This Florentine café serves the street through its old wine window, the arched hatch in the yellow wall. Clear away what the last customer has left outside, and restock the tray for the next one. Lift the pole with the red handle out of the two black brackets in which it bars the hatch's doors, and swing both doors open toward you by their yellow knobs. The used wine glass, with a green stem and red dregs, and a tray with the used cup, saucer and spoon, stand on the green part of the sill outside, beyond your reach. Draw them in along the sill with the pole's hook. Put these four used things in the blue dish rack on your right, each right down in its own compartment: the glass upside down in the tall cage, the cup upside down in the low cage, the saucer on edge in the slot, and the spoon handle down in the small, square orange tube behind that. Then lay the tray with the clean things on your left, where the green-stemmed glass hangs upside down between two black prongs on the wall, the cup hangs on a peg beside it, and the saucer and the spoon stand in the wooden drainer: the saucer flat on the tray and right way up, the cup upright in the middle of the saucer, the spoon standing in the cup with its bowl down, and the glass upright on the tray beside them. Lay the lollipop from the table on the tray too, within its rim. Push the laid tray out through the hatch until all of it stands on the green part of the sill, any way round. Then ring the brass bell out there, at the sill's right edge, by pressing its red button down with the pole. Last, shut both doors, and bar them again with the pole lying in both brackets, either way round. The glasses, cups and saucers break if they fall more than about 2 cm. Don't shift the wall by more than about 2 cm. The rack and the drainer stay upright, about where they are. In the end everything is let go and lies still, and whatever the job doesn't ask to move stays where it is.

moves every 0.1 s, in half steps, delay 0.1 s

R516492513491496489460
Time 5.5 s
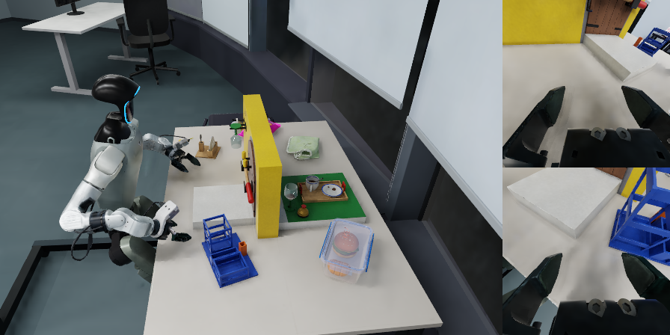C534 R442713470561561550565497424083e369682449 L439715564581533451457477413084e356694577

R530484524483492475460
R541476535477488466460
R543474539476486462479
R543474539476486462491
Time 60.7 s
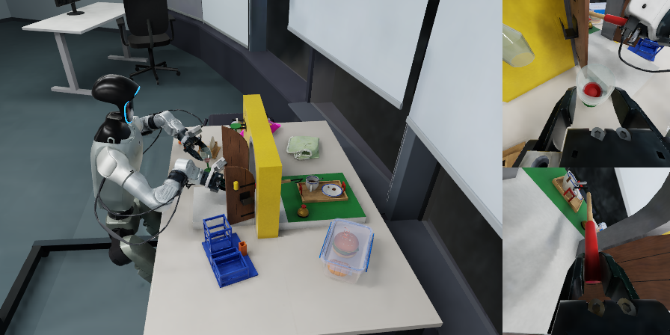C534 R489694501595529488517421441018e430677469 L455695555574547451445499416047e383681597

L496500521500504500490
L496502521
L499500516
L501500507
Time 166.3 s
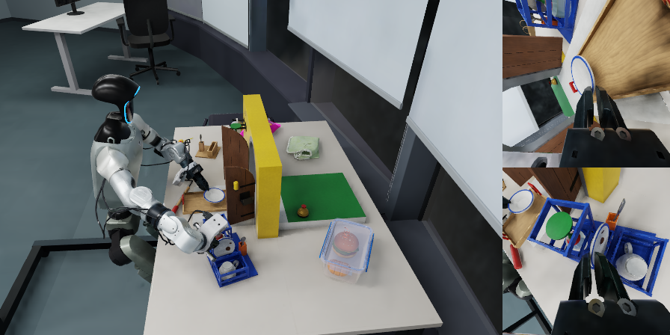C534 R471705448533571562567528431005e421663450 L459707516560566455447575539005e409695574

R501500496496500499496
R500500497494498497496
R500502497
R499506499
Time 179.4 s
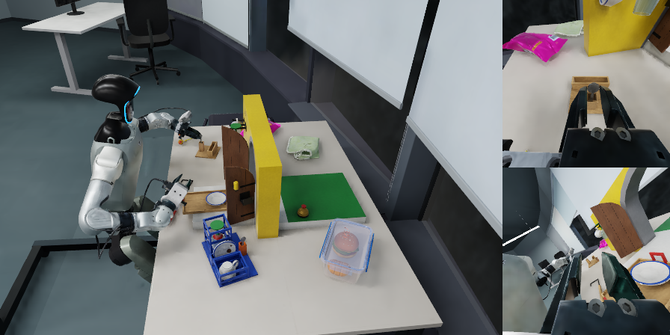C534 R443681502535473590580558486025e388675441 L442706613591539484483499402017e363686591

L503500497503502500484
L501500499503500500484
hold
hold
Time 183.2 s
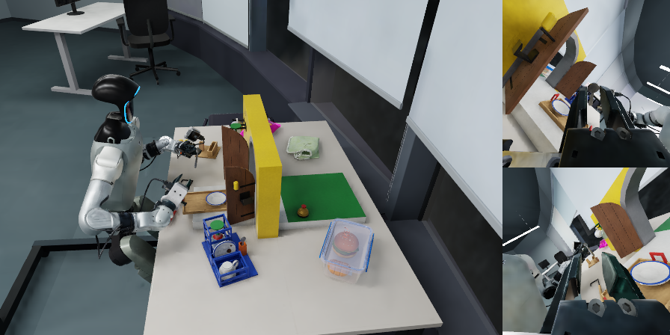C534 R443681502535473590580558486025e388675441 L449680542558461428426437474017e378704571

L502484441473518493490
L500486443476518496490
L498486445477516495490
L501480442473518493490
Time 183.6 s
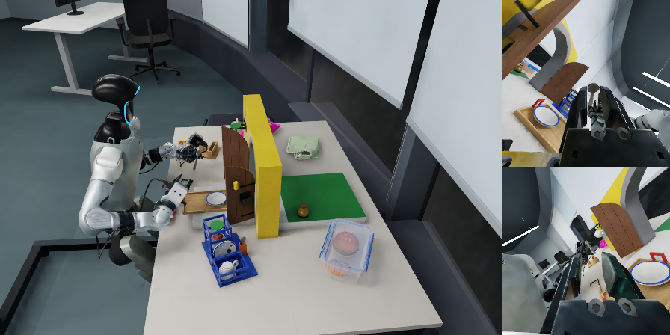C534 R443681502535473590580558486025e388675441 L450677533551448431423437490017e381706566

L498486456483514494490
L497488463486512494490
L495488465486512494490
L497486463484512496490
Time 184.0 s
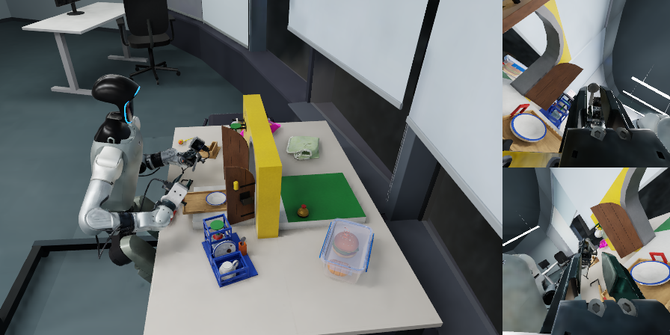C534 R443681502535473590580558486025e388675441 L451676528547442434421438498017e383707561

L495486465487512496490
L494486466487512496490
L494486469489512494490
L494486469489512494490
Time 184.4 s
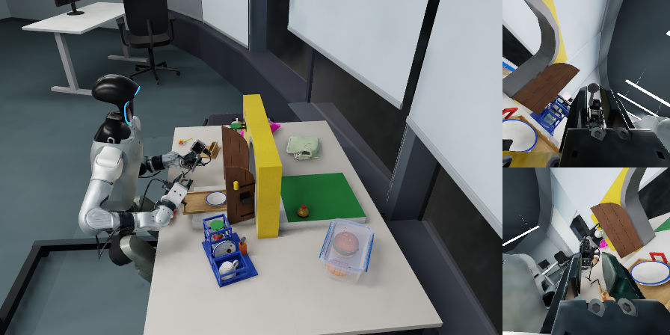C534 R443681502535473590580558486025e388675441 L451675525545437436421439505017e385707558

L494486469489510494490
L493488473491510494490
L493490479496508496490
L491490483497508497490
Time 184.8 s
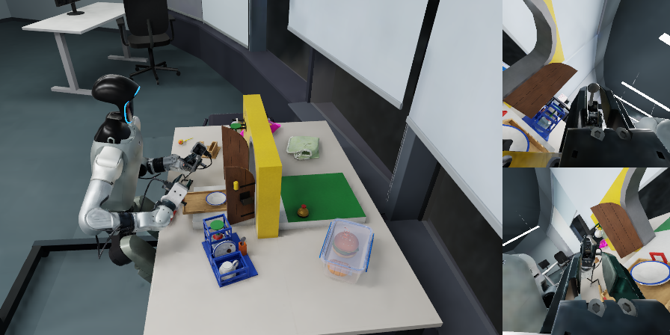C534 R443681502535473590580558486025e388675441 L452675523543435437420440508017e386707557

L491490483497506497490
L491490483497506497490
L490488485496508496490
L493490487497506497490
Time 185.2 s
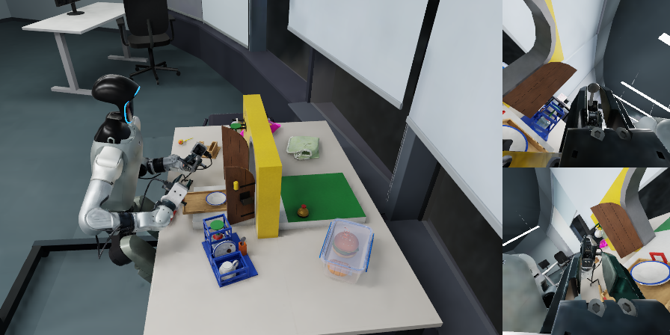C534 R443681502535473590580558486025e388675441 L451675522542435437421440509017e386707556

L496492493
L497494497
L499496499
hold
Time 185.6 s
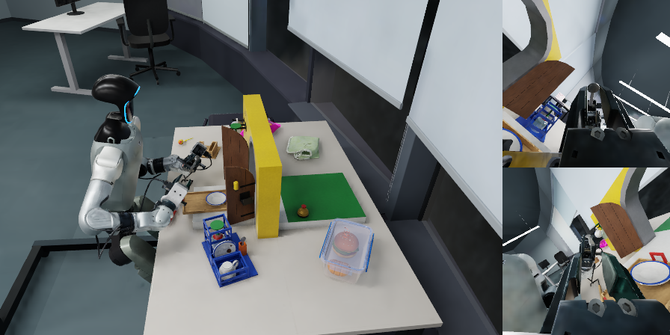C534 R443681502535473590580558486025e388675441 L451674521540434437420441511017e386707556

hold
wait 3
R507494513496496501500
R513488521492492503500
R514486525489490503500
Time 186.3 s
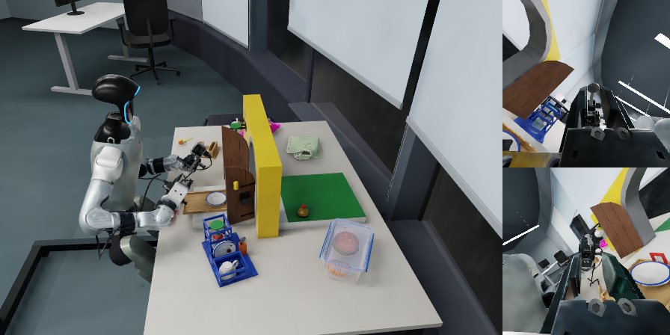C534 R444679504533475591581558486025e390674441 L451674521540434437420441511017e386707556

R509490523493494504500
R506494520
R506496517
R506496517
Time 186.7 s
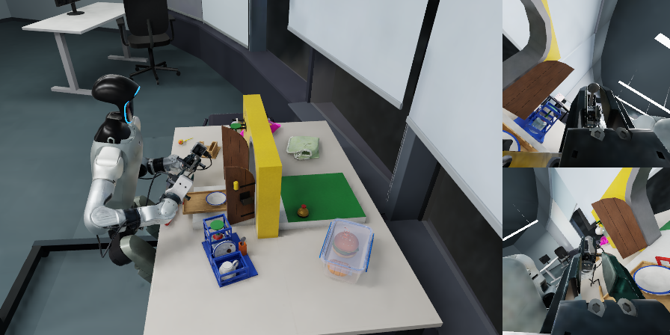C534 R445678507531479593580558487025e393674441 L451674521540434437420441511017e386707556

R506496517
R504494518
R503496514
R500498508500498500474
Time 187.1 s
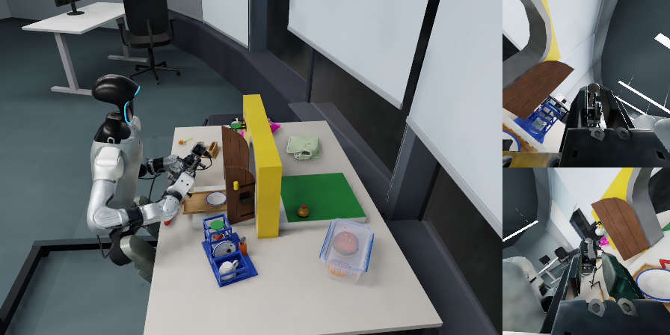C534 R446677509531479593580559487025e394675441 L451674521540434437420441511017e386707556

R500500503500498500474
R500498503501500499487e497510503
R500498503501498499492e497510503
R499498501500498497492
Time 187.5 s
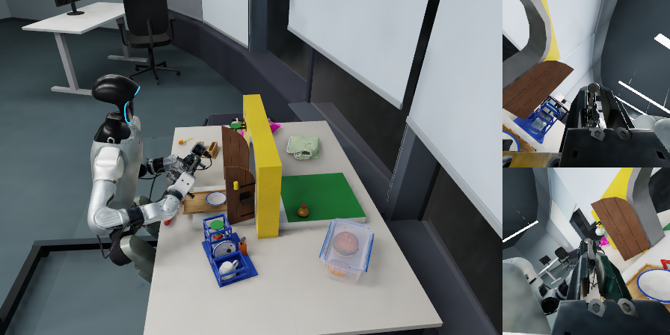C534 R446678510532478592579560487008e395675442 L451673521540433437420441511017e386707556

R499498501499498499492
hold
hold
hold
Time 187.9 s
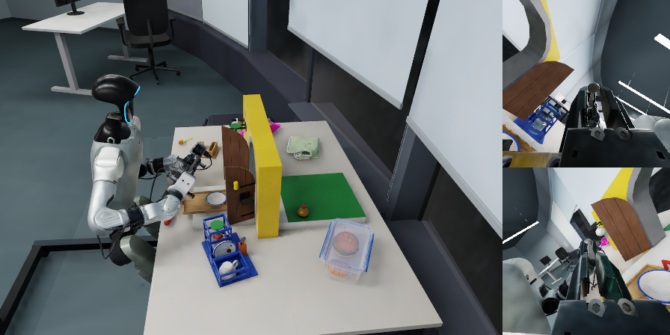C534 R446677510531478593579560487008e394676442 L451673521540433437420441511017e386707556

hold
L500502500500500500517
L500502500500500500517
L500502500500500500514
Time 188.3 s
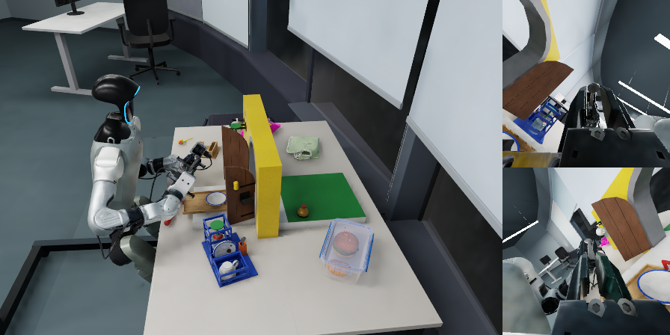C534 R446677510530478593580559488008e394676442 L451673521540433437420441512031e386707556

R504500499
R504500499
hold
R503502497
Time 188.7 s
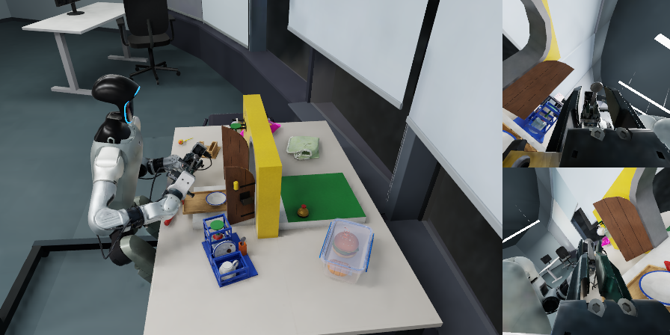C534 R446677510530479593580559488008e395676442 L451674521540433437420441511032e385707557

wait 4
R503494494 L492516514
R506488489 L482532530
R511486483497502500492 L485538550500494503530
R515486479493502499492 L494534567499490507529
R518494476484504499492 L511518578496482510518
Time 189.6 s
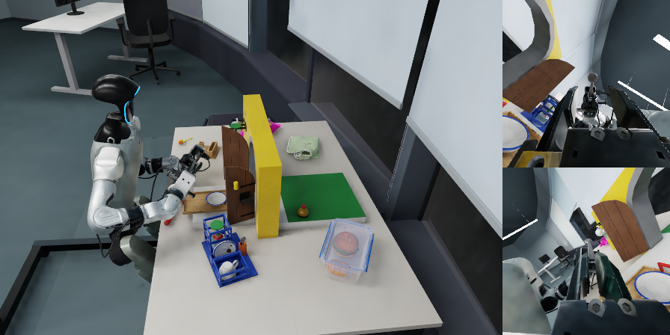C534 R448676507531481593580558485008e395673441 L448679527542434438421440510059e383707559

R520500474479506496492 L523502585492478514500
R520502474474508495492 L532494587490476516500
R514502483483506497492 L523494562492484511500
R515502481482506496492e497490497 L522494563493482510500
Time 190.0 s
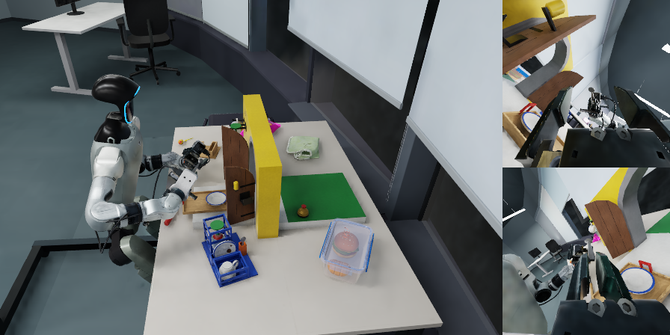C534 R450676503533493594581553475008e395667439 L452680540554436446425434503061e381707562

R520502477479506496492e497488497 L526496570493480513500
R522504472470508493492 L532496587493476516500
R517504480479506496492 L523496565494484511500
R518498473480502495492 L522496566493484510500
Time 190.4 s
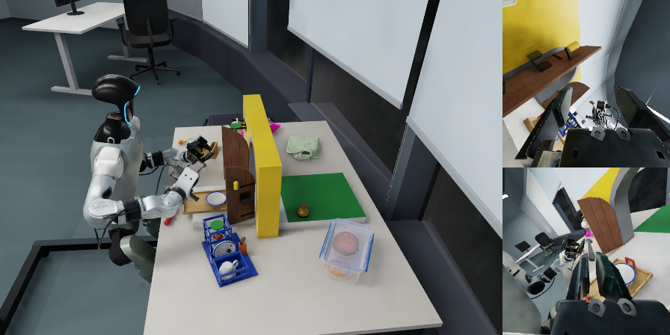C534 R453677500536505593581548466008e395663439 L457680551564439454430429497061e382706565

R522494466477500492492 L523498573493480513500
R525492457472498489492 L528500589493476516500
R520492469480498492492 L518498565493482510500
R511496483490500496492 L519498566493484510500
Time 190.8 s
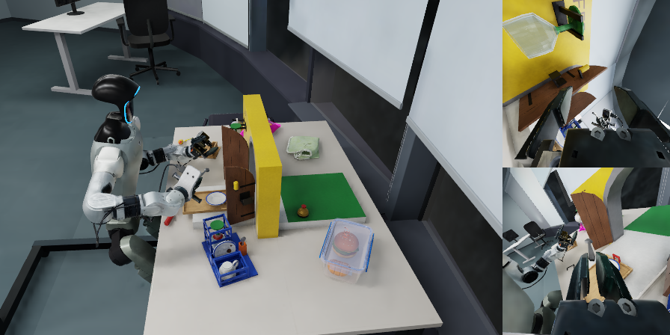C534 R456676494536515592583539461008e396659438 L461680562574443463437423492061e383705568

R504496493 L522500575494482511500
R503498497 L526502590494478514500
R503496497e500512500 L516500566494482509500
R503498497e500512500 L515500568493482510500
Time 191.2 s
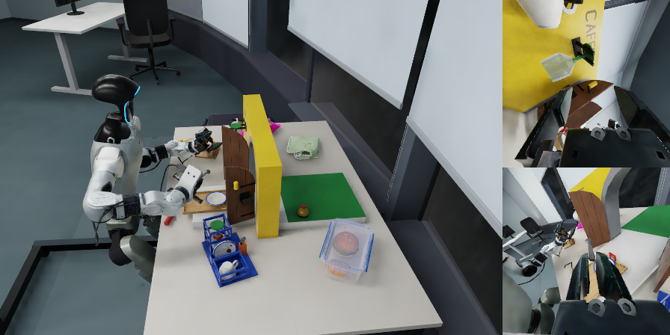C534 R456676494536517592583539461008e397658438 L465682573581448472443418488061e385704571

R503496497 L518500576494480511500
R503498497 L522500589493478513500
L516500569494484509500
L512500559496486507500
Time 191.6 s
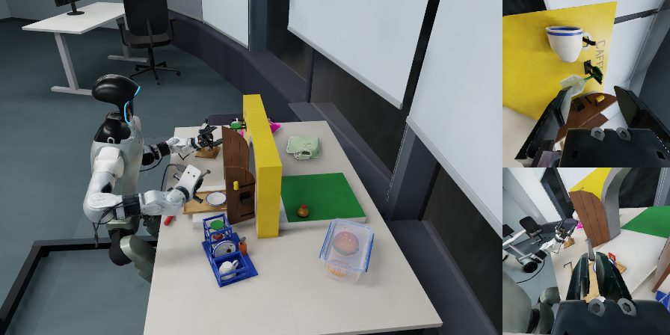C534 R457676494536517592584538460008e396659438 L469683584587453482451414486061e387703574

L509498554496488507500
L509496551497488506500
L506494545496490504500
L506494540497490503500
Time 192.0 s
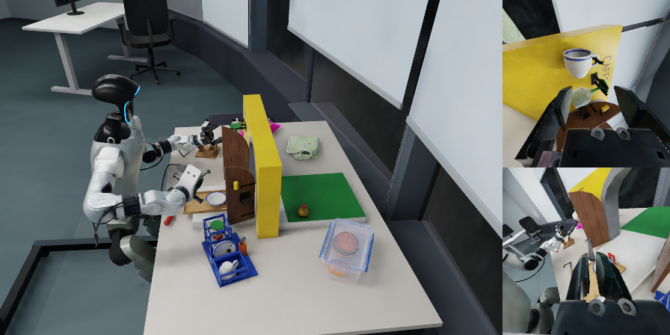C534 R457676493536517592584538460008e396659438 L471684591590458487456411485061e389702576

L503492534499492501500
L503492531499492501500
L502490530499492501500
L500490531499492501500
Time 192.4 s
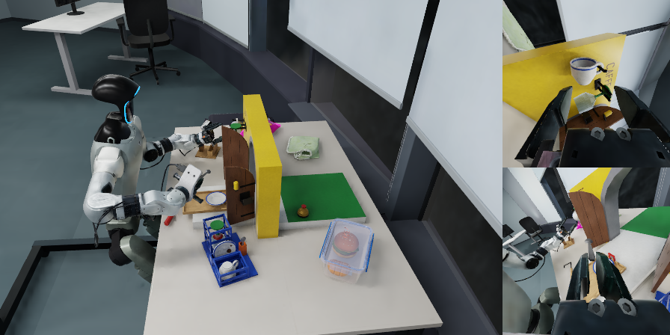C534 R457676493536517592584538460008e396659438 L472685594591460491459410485061e390701577

L500488531500492500500
L500488525e513498501
L499488518e513500498
L497492514
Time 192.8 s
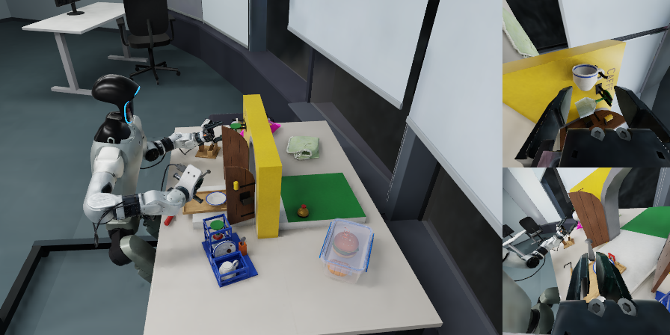C534 R457676493536517592584538460008e396659438 L472684597591460494459410485061e391701577

L497496511
L499494510
L497492509
L499494507
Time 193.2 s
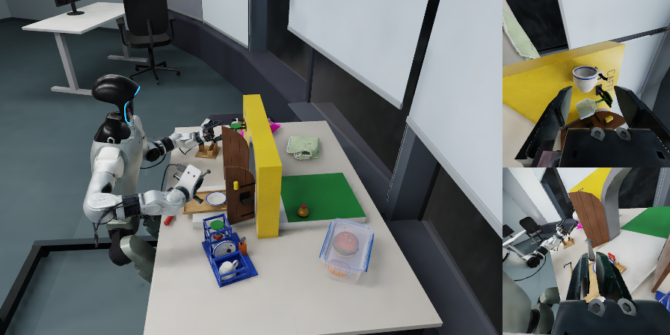C534 R457676493536517592584538460008e396659438 L472684597592460494460410484061e391701577

L499494504
L499496501
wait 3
L513506501501502496500
L524516501504504493500
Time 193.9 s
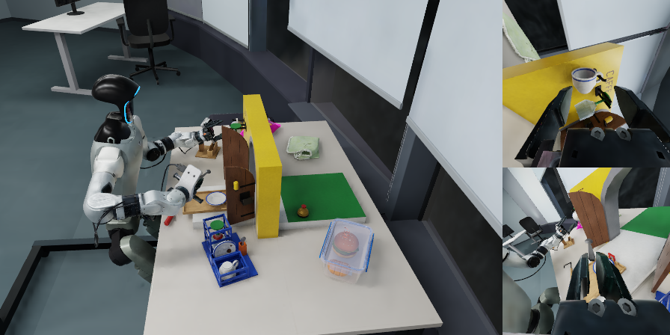C534 R457676493536517592584538460008e396659438 L472683598591459494458411483061e393701577

L537518500504502496500
L537516497
L530506498
L524502498
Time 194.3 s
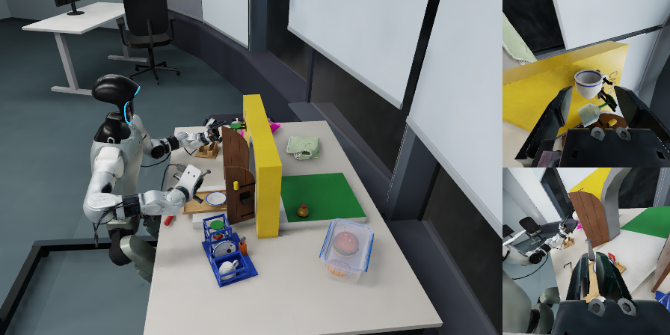C534 R457676493536517592584538460008e396659438 L478684598590456492456412482061e397698579

L520500497
L520498497
L516498498
L516498498
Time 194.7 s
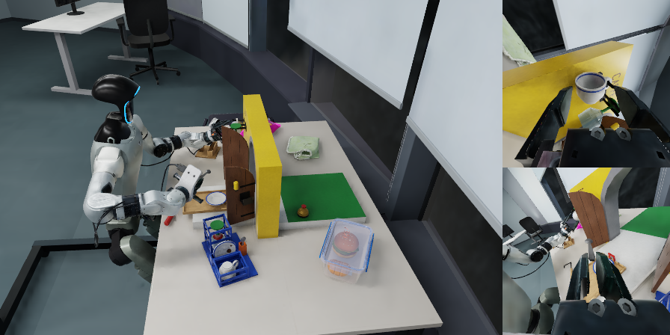C534 R457676493536517592584538460008e396659438 L481683598590456492456412482061e400697579

L517498497
L517496497
L511500497501500501460
L507502499501500501460
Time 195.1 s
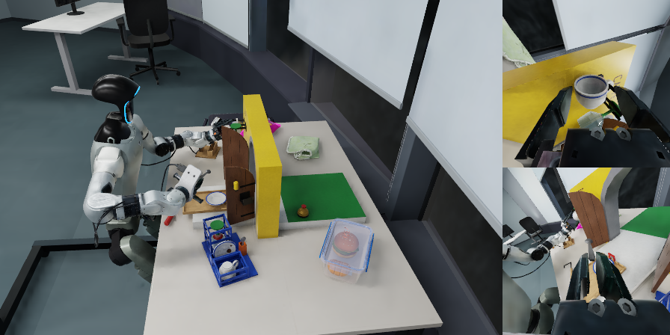C534 R457676493536517592584538460008e396659438 L483682598590457492456412482050e402696579

L504502499501500501460
L503502497501502501460
L504502496500502500460
L504502496
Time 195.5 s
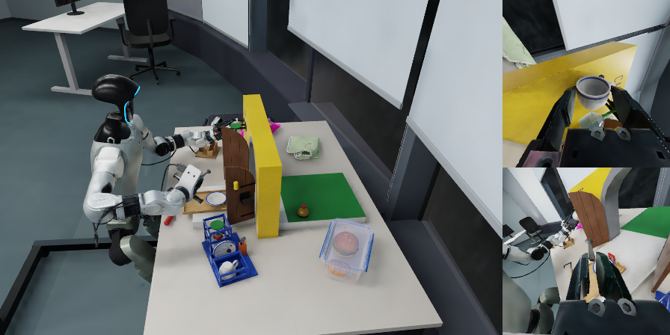C534 R457676493536517592584538460008e396659438 L483682598590457492456412482050e402696579

L503502497
L501502496
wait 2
L497496497
L491492497
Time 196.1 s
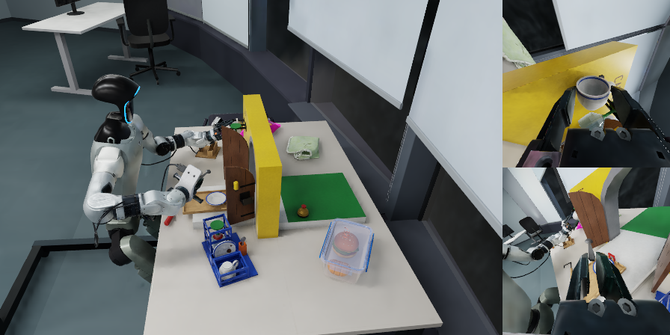C534 R457676493536517592584538460008e396659438 L484682598590457492456412482050e402696579

L482490496
L470486499
L459484499
L449482498
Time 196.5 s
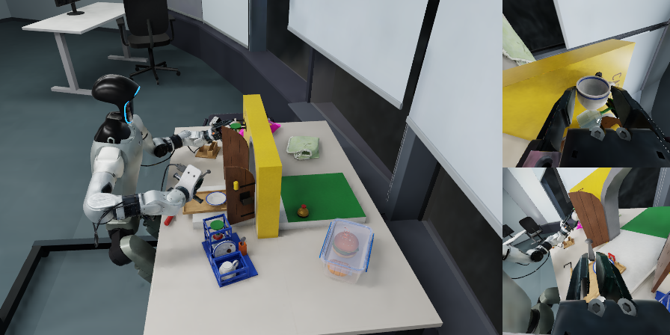C534 R457676493536517592584538460008e396659438 L480682597591458492458411481050e398698578

L436488482507504496490
L429494467516506496490
L440492450530510490490
L456494437537514488490
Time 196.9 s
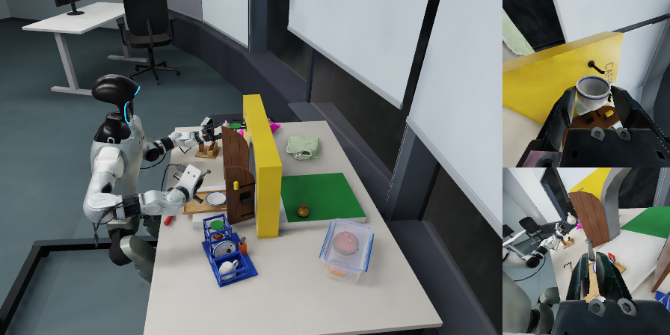C534 R457676493536517592584538460008e396659438 L469682592590459485457413477050e389701577

L468502430545516491490
L471510427547516493490
L472512422547514493490
L474512421545514494490
